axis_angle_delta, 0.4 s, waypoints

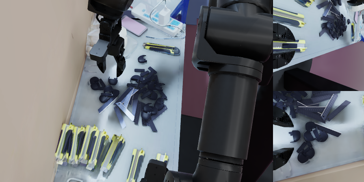R 362 -69 63, 2 12 -99, 99 -11 1, 50. L 111 264 38, -3 -80 -60, -100 4 0, 21. Camera 80 704 1107, 13 -56 -82, -97 -23 0

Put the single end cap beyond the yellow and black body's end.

right position: -0.3 0.0 -3.7; rotation: -0.67 0.64 -0.38 0.5; gripper: 5.1
left position: 0.1 2.3 4.2; rotation: 0.91 0.29 0.29 0.3; gripper: 3.7
